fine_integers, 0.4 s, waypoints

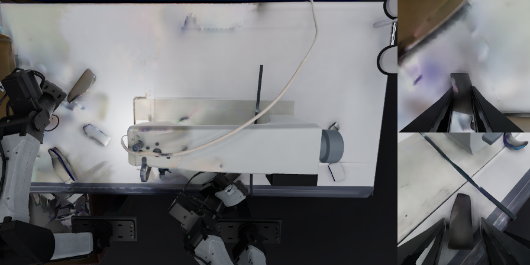R 172 -166 15, 45 -45 -77, -70 -71 1, 59. L 434 363 22, 23 31 -92, 73 -68 -5, 30. Camera 480 -88 857, -19 2 -98, 0 -100 -2
17230,-16634,1545,25263,-10247,9017,5874,43355,36269,2187,-26635,-11452,-5029,3022

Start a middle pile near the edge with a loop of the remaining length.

17234,-17634,6045,26288,-9008,8951,5934,39373,32251,7187,-27021,-9534,-7319,2784
